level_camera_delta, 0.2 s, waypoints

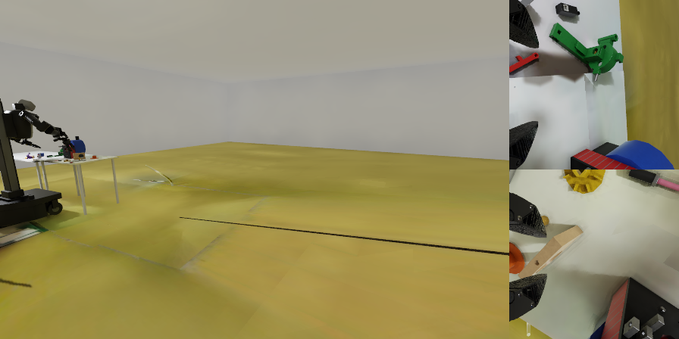R -2460 432 3228, 17 90 41, -15 -38 91, 48. L -3015 415 3352, 40 56 72, 87 1 -49, 92. Camera 562, 0 21 98, 100 0 0

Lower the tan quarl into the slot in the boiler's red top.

R490510488490477482499
